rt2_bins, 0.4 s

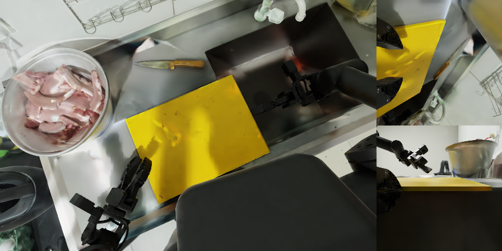R 224 -254 4, 4 99 -13, 0 -13 -99, 0. L 213 174 68, 65 -70 -30, -34 -62 70, 46. Camera 159 34 780, 14 -6 -99, -39 -92 0

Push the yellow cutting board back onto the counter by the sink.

0 128 144 128 131 128 132 255 128 128 128 128 128 128 148
